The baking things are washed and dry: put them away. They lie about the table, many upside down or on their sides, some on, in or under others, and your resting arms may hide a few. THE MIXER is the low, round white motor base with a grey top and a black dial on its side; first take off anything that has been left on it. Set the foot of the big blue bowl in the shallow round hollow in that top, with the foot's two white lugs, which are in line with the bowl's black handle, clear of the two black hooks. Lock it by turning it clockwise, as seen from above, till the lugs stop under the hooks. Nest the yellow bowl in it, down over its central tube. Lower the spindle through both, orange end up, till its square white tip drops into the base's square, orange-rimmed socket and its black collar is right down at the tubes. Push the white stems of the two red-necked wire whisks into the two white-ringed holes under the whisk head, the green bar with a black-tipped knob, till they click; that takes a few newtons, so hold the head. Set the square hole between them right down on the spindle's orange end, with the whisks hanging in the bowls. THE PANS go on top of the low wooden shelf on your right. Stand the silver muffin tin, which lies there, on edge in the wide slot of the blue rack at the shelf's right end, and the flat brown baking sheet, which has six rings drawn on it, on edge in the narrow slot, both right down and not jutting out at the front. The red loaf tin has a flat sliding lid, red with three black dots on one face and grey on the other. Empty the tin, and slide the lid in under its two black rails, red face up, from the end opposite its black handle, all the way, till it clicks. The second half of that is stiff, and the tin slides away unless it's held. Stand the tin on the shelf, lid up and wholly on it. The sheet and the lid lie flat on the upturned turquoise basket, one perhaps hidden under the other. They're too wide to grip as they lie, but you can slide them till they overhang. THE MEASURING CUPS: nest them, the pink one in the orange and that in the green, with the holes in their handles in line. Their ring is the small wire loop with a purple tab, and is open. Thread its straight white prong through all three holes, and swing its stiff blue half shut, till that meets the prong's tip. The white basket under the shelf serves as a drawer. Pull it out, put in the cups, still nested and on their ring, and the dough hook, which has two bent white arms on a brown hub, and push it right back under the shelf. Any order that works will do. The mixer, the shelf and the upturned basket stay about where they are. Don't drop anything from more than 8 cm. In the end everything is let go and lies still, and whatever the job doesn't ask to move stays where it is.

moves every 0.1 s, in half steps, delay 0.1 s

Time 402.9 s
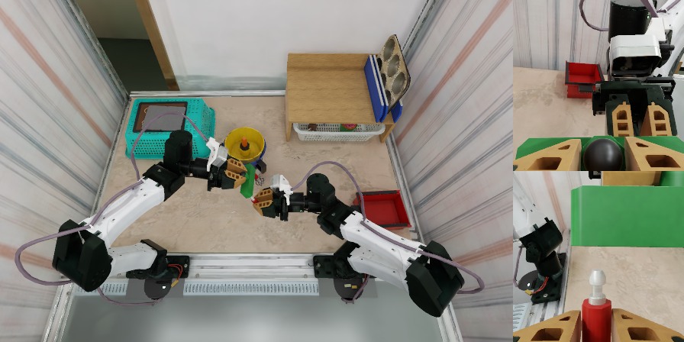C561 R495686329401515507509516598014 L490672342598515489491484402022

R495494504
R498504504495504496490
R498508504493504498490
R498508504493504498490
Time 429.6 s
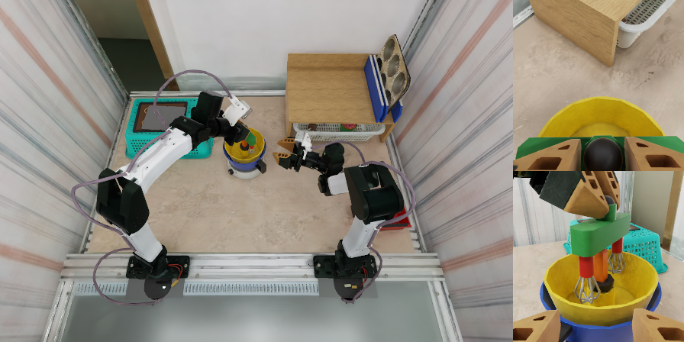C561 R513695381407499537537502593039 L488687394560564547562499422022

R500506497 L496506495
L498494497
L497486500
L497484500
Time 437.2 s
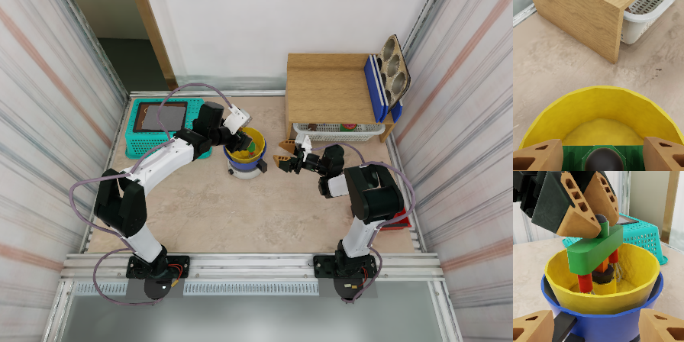C561 R514698380408501540540505591050 L488693394560561551564501423044

R531450485486534505516 L446448487497494502500
R535456487479538505509 L424450498494486502500
R532476489475536503505 L419466507492484503500
R527486490472534503500 L416492514489482505507
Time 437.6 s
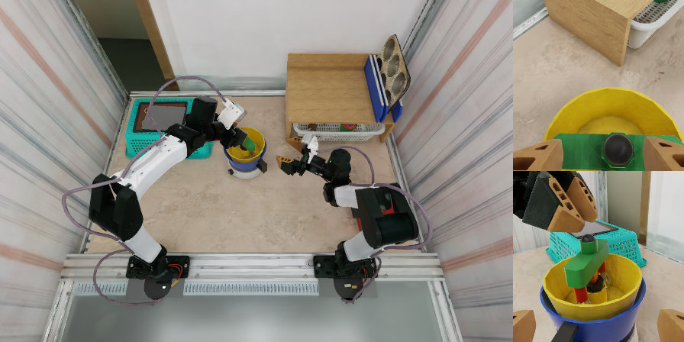C561 R519690377415500553553507584068 L482686394558561554567502426044

R528496492471534504500 L419508517486482505507
R531498488469536505500 L413514524485480506500
R524502492475526503500 L437510516488484504500
R526504491477528502500 L440518519488484504505
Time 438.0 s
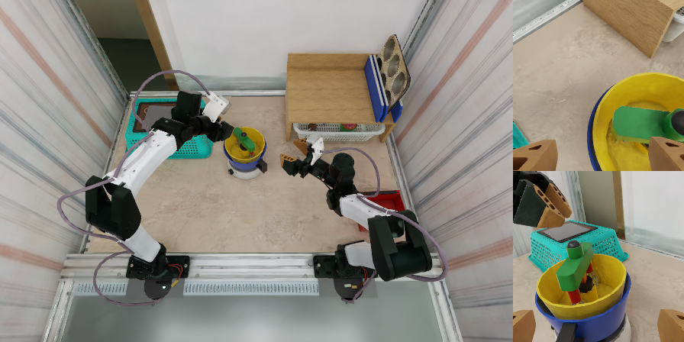C561 R523686375426504567566516573068 L468685400550564559576500435050

R527508490475530503500 L435532523485482506505
R530504483475532503500 L418538533482478509500
R525500487481526504500 L431536528483480507500
R526506488480528503500 L432540525482480506506
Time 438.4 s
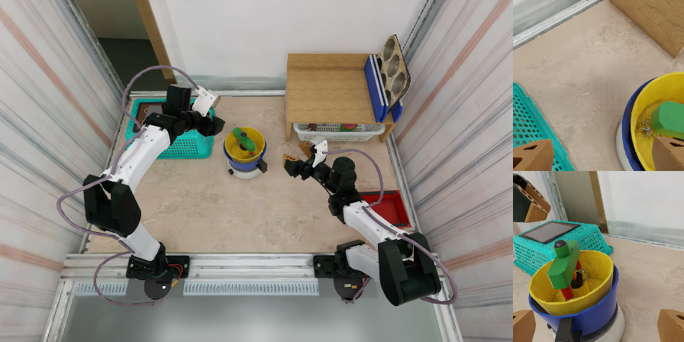C561 R526685373435509575575522563068 L459685406544566561581500442054

R529514486477530502500 L432542525480480507506
R533510481475532503500 L419542535480476507500
R529506486482526503500 L430540526482478506500
R529510486481528504500 L429542522482478506506
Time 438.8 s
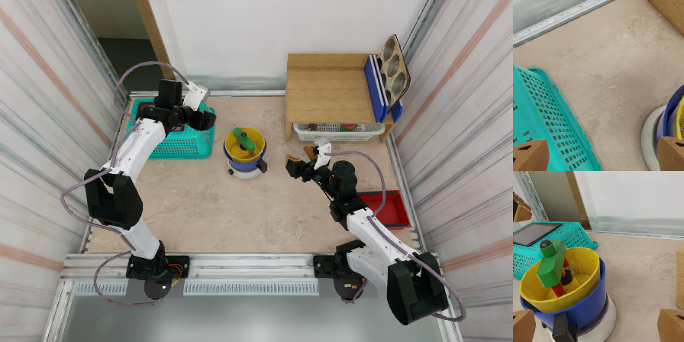C561 R529686371443514581581527552068 L452687411538568562586499448060

R531512485480530503500 L428542523480478507506
R535504480479534505500 L418542533480474507500
R531498485486528505500 L431540524482478506500
R532494486485530503500 L428546520480478507505
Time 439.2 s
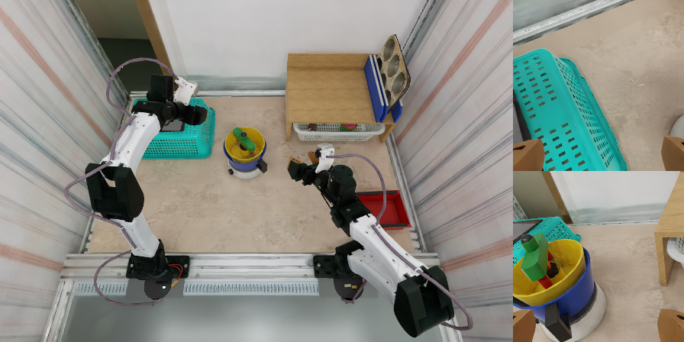C561 R532688368453521586586531539068 L442689416531571563590499457065

R535492487485532503500 L427546522479478505505
R536484481485534506500 L414546531479474505500
R531470488492528506500 L427544519481478504500
R535468487492530506500 L427546516479478505505
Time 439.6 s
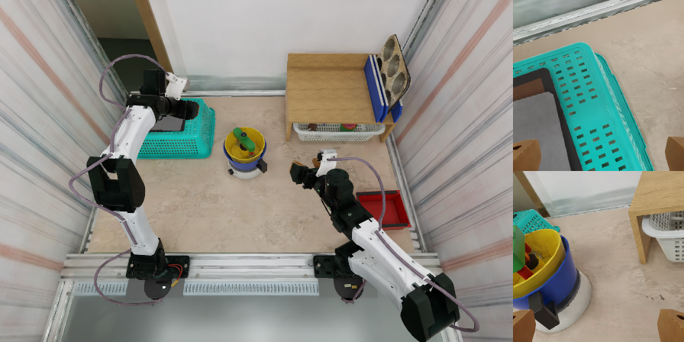C561 R536691366464530589591534525068 L433691423523574563594499467069

R538470484490534507500 L429546518478476507505
R539470482490536507500 L423544524479476505500
R547470476486542508500 L412552525478472507500
R556472471483550507500 L407556521475470506500
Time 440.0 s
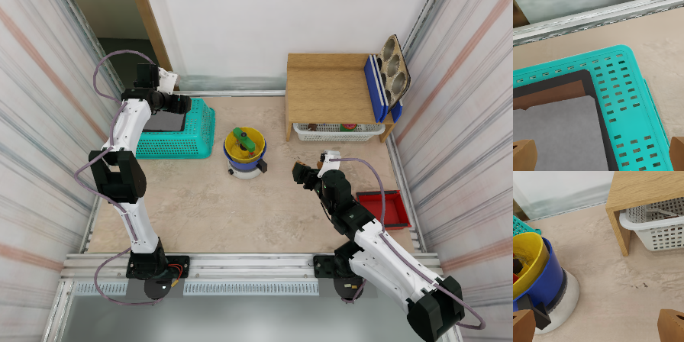C561 R539691364476536590593535511068 L424692429516576563597499476074

R562476467479556508500 L419554517476474505506
R567480463478560507500 L430552509476478505506
R573488461475562506500 L448548496478484504500
R575494460474562504500 L461544491480488503500
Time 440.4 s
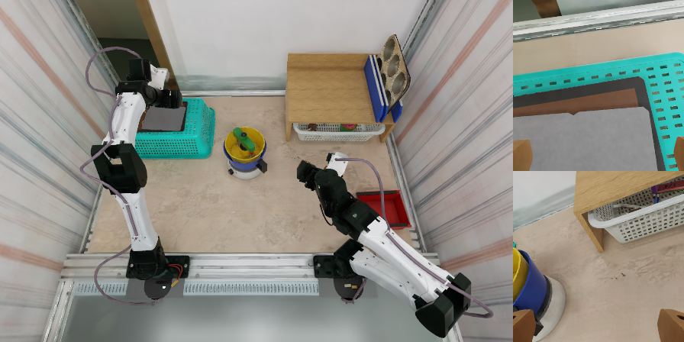C561 R545687359497545589590539484068 L412695435507579561599501488079

R575500457472562503500 L474542484481490501500
R576498454474560502500 L478540484483492500500
R576494452476560501500 L480540483484494502500
R577492449476560501500 L481538484486494501500
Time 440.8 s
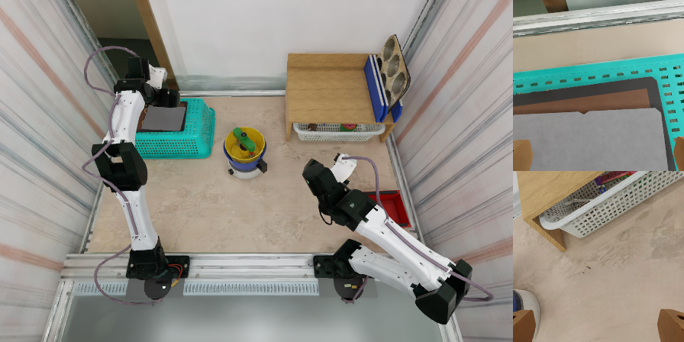C561 R551688356515557581583537458068 L412695435506580560599500490079

R576492444474558499500 L479538485486494501500
R575492443474558499500 L479538485486494501500
R578494440473558497500 L483536487487496502500
R579496442473558497500 L490526490490498500500
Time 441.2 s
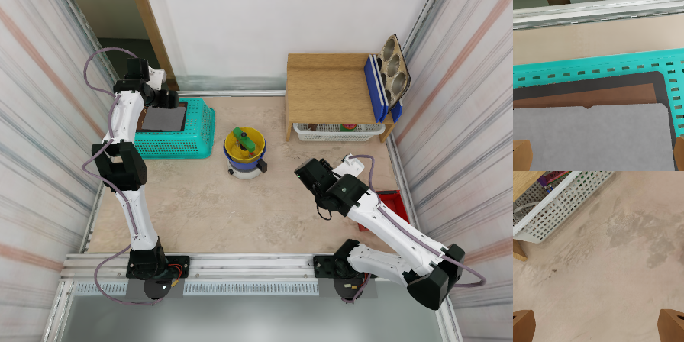C561 R558689351535568564566531431068 L409698434504582557600500492079

R578506438470556497500 L497514492
R573512437469554498500 L500504497
R568524433468552501500
R563532434468552501500
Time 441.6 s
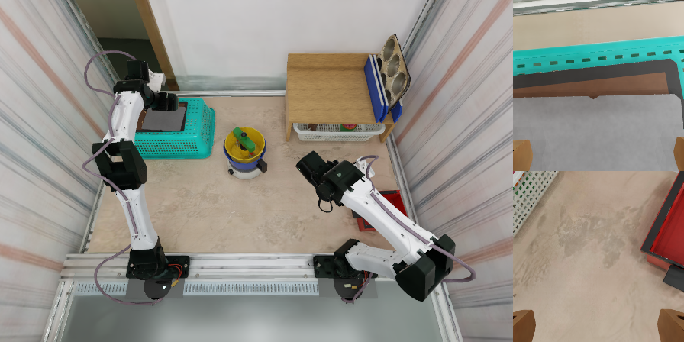C561 R566692347548575546547523415068 L409700433504584555600500492079

R559544435470550500500
R551554438469544498500
R545548443472534496500
R538540447475526496500
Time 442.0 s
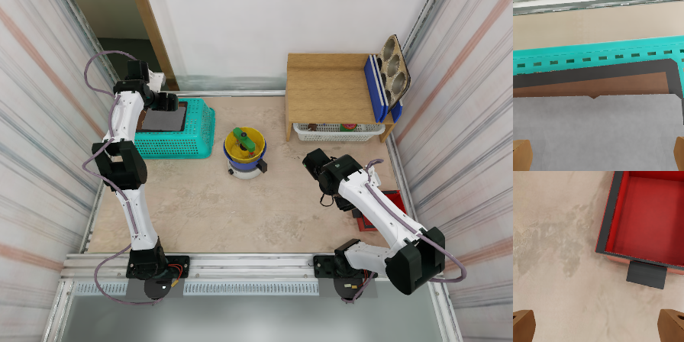C561 R572700342554580525524514404068 L409700433504584555600500492079

R531530455480522497500
R528528460482520499500
R522524466484518499500
R519518469486514498500
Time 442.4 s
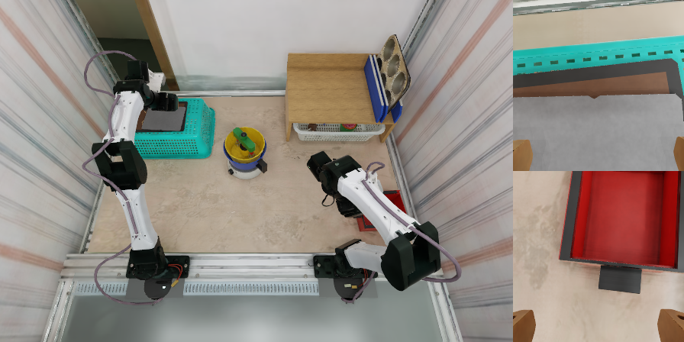C561 R576706339555582513514507401069 L409700433504584555600500492079

R518514470488512497500
R517512473488510497500
R519512471488512497500
R516508474489510495500
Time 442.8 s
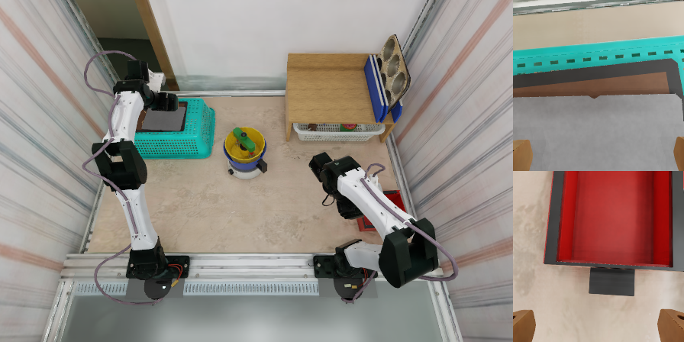C561 R577709337555583508509504400069 L409700433504584555600500492079

R514504472489508495500
R514502472489508495500
R516500474489506495500
R514498475489506495500
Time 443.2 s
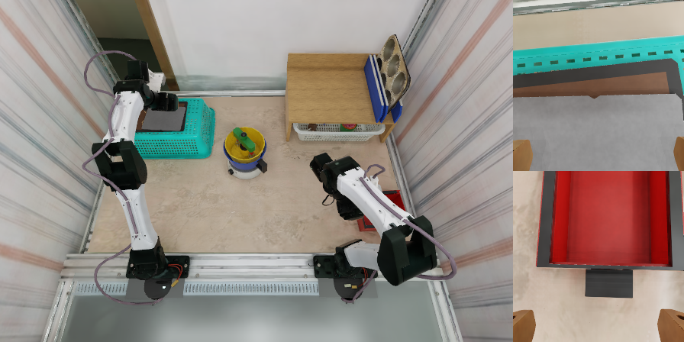C561 R578711337555583506506503400069 L409700433504584555600500492079

R512496476491504494500
R511494475491502494500
R513494473491502494500
R513494473491502494500
